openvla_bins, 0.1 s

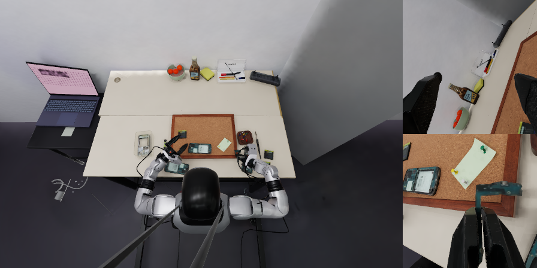R 195 116 970, -49 -26 83, 85 8 52, 5. L -95 34 904, 71 -69 15, 43 60 68, 70. Camera 1002, -1 -44 -90

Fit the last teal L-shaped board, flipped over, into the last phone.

131 128 132 129 140 132 4 127 127 133 118 129 118 222
